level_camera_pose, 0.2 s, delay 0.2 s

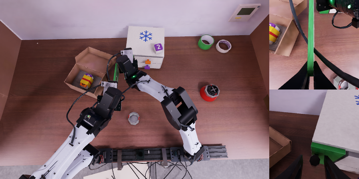R -46 770 480, -14 52 84, 99 1 16, 36. L -105 703 239, 4 75 66, 100 1 -8, 6. Camera 894, 0 93 36, 100 0 0
R488693370486552584599501516036 L474676310504575566600501492006

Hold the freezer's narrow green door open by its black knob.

R489693370487553584599500516000 L474676310504575566600501492000
